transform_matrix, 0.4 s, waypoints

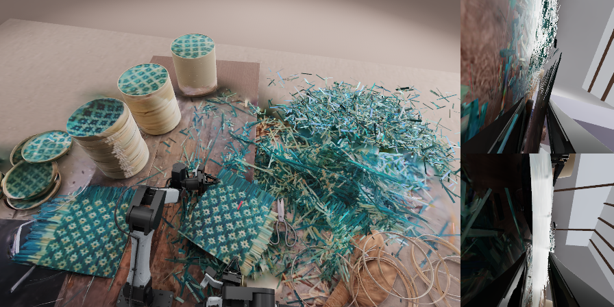R 154 -82 121, 97 -9 -24, 23 -9 97, 33. L 480 31 119, 23 -96 -15, 23 -10 97, 33. Camera -28 -87 1111, 56 6 -82, 11 -99 0
right matrix: 0.105 0.229 0.968 0.154 0.992 -0.090 -0.086 -0.082 0.067 0.969 -0.237 0.121; gripper: 0.033
left matrix: 0.944 0.234 0.234 0.480 0.263 -0.098 -0.960 0.031 -0.201 0.967 -0.154 0.119; gripper: 0.033

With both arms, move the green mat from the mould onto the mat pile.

right matrix: 0.105 0.229 0.968 0.155 0.992 -0.097 -0.085 -0.082 0.074 0.968 -0.238 0.140; gripper: 0.000
left matrix: 0.945 0.229 0.235 0.480 0.263 -0.099 -0.960 0.032 -0.196 0.968 -0.153 0.117; gripper: 0.000
